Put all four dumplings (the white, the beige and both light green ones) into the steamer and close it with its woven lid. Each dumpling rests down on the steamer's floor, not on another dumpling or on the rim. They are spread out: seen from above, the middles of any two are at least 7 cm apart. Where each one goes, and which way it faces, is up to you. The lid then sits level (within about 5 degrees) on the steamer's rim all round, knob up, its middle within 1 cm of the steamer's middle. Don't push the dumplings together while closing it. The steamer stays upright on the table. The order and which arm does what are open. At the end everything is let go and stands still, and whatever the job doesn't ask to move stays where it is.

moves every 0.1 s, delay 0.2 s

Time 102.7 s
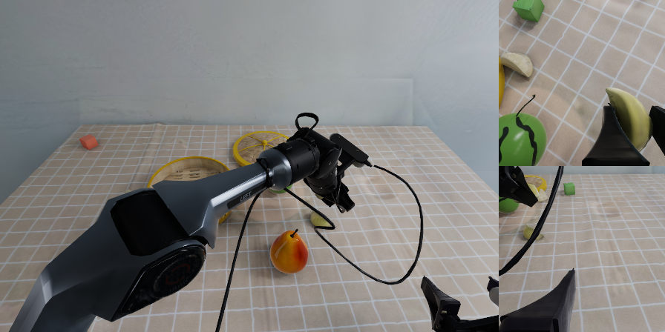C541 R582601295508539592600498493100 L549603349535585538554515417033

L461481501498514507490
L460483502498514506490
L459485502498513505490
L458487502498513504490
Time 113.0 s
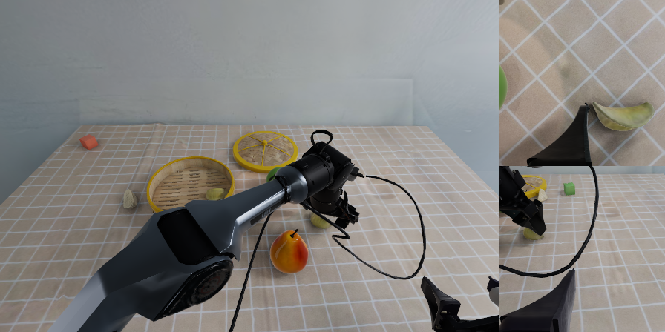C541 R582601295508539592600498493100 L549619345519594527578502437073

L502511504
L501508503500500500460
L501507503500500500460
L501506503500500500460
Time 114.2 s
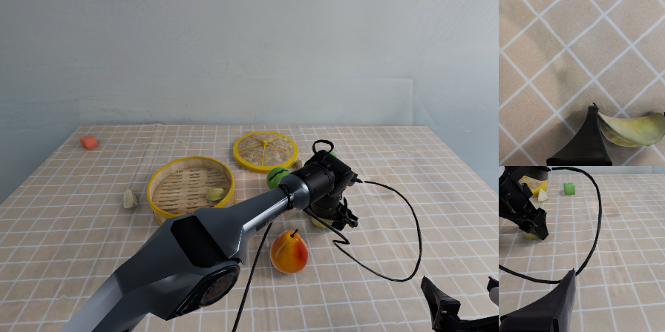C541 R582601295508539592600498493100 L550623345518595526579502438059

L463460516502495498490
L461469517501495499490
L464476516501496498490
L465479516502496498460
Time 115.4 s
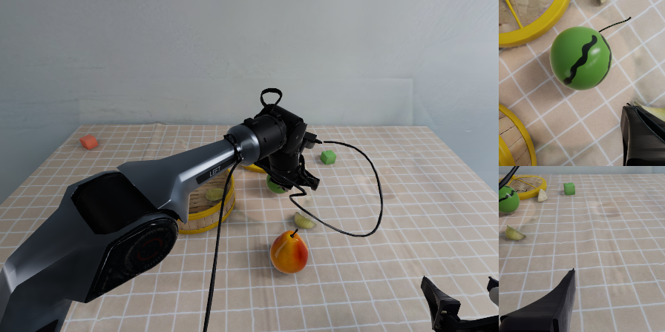C541 R582601295508539592600498493100 L526605354516594531585503447000

L498499500
R495494501493496498500 L483496500499497500500
R490489503487492497500 L469492501499495500500
R486484507483489495500 L460490502498492500500
R484482510482487495500 L458488505499491499500
R482484514482486494500 L459489504498490498500
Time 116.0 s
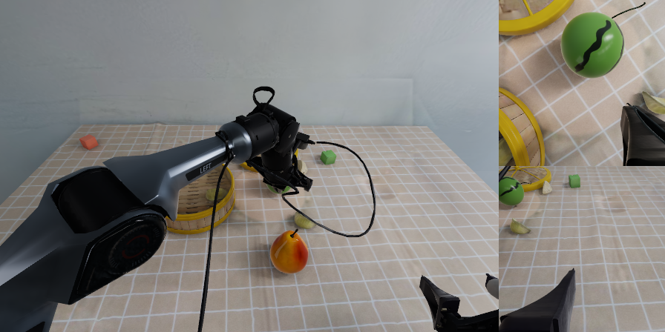C541 R580599295504547588600496498100 L520604354513595529586503450000

R481486517482485495500 L459490503497490498500
R479489521482484495500 L460491503496489498500
R477491525482483496500 L460492502495489498500
R475494528483483497500 L459493500494488498500
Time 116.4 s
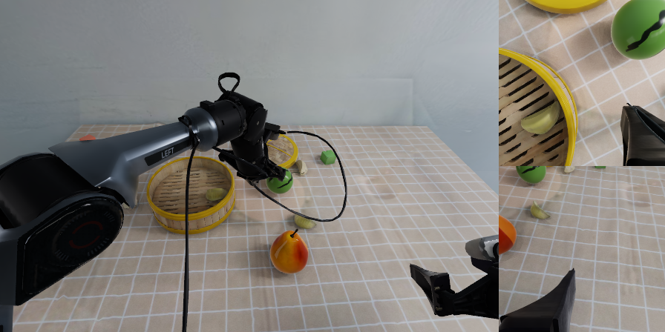C541 R574594299494564577598491515100 L505600355510595528591503459000

R474497530484483497500 L458494498494488498500
R473501531486483498500 L458495498494488499514
R473505531487484498500 L458496498494488499506
R473508531488484498489 L458497498494487498505
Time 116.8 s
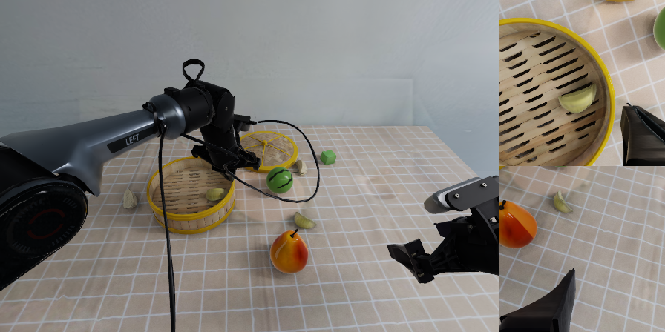C541 R567591307484578561594493534100 L491598357507597525596500471002

R472510530489485499489 L457497498494487498500
R473513529489485500485 L458497498494487498515
R473515528490486500490 L458498498494487498513
R473518527491486500486 L458499498495487497519
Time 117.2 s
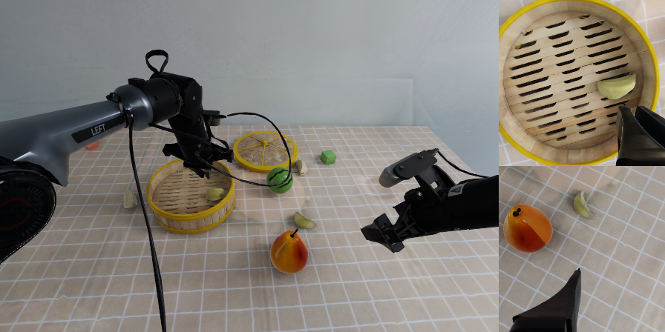C541 R558594317476586546586497550088 L476597357505598521599498485011

R473520525492486500490 L458500498496486497513
R473522524492487501490 L459501498496486497519
R473523523493487501494 L459501498496486497514
R473525521493488502500 L459502498496486496518
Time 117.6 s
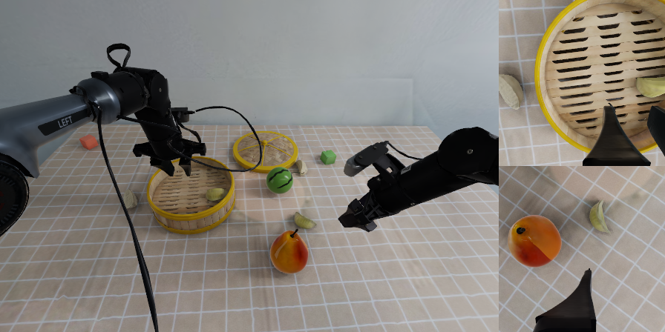C541 R550600326470590533578503563071 L461596358504598518600496501036

R474526520493488502500 L459503498496486496512
R474528518493488502500 L460506498496486496513
R475529516494488502500 L461508498496486497508
R483519509496492501500 L462512498495486497505
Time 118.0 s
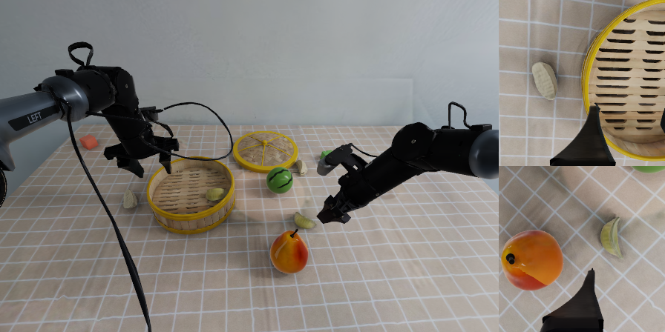C541 R542609334466591522569509572067 L445597359503599515598494517058

R490509503498496501500 L462516498494486496500
R496502500 L476515498495491497500
R498500500 L481517499495493497500
R498499500 L484518500495494497500
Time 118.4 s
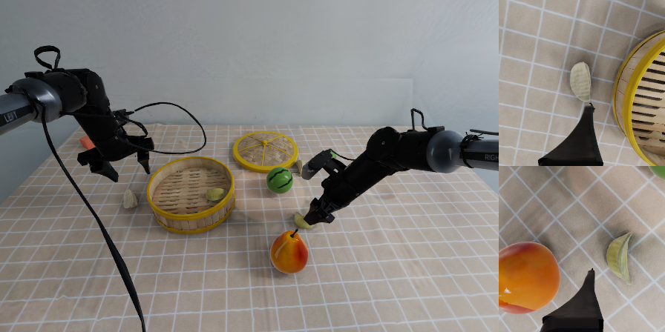C541 R538615337463592516564512576067 L431599358503599512595493532065

L485519500495494497500
L489513500496495498500
L494512501497497498500
L497512501497498498500
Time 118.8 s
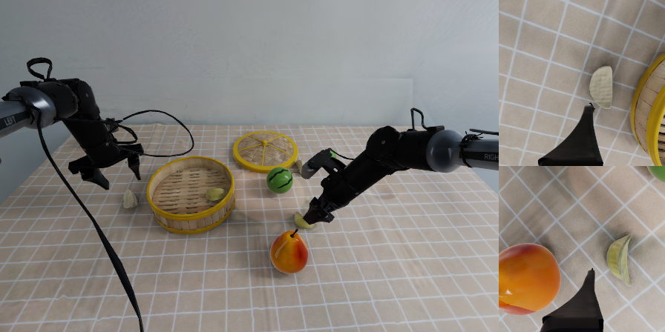C541 R538615337463591516564512576067 L425605358504600508592493539065

L498513501498498498500
L498513501498498498500
L498512501
L499512501498499499500
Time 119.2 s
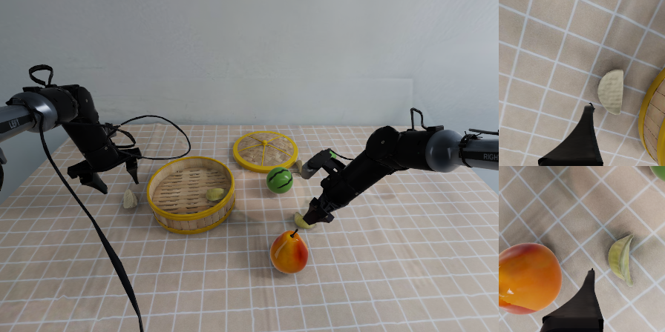C541 R537615337463591515563513576067 L423608358505600505591494541065

L499512501
L499512501499499499500
L499509502
L499507501
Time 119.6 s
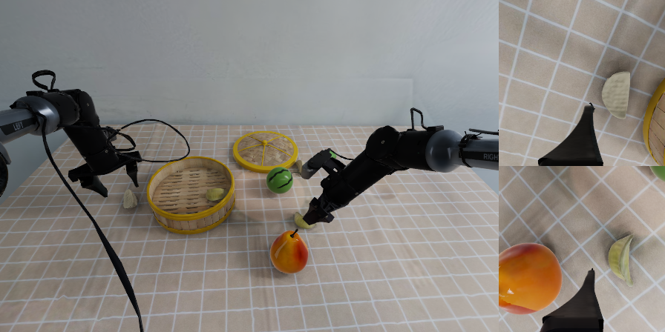C541 R537615337463591515563513576067 L423611358505600503591494541065

L500506501
L500505501
L501505501
L501505501
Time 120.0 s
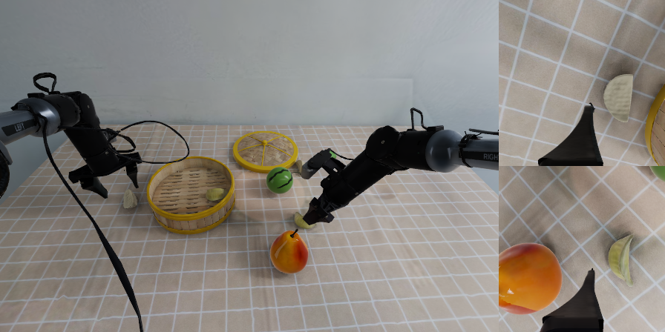C541 R537615337463591515563513576067 L422612358505600503591494542065

L501504500
L501502500
hold
hold
hold
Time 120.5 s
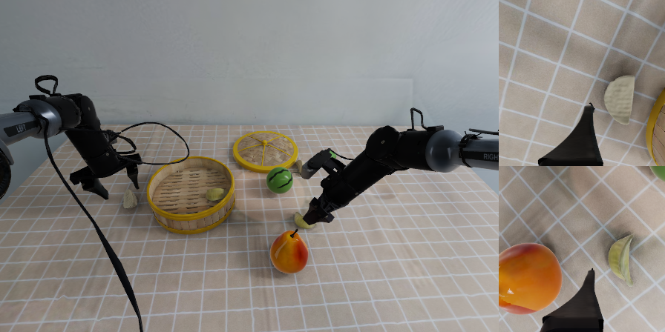C541 R537615337463591515563513576067 L422613358505600503590494542065

hold
R497508501500500500482
R493515501500500500482
R491521502500500500486
R491523503500500500494
